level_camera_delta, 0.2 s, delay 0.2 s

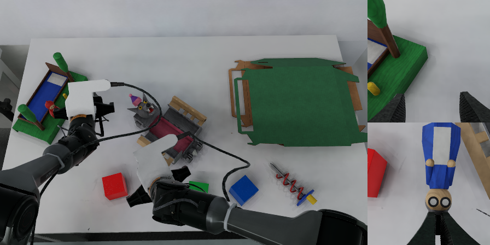R -78 755 197, -24 89 40, 87 1 49, 8. L -270 766 424, -20 56 81, 98 11 17, 44. Camera 850, -1 91 42, 100 1 0

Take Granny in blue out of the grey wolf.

R493548492502505498492 L500492499488526509501
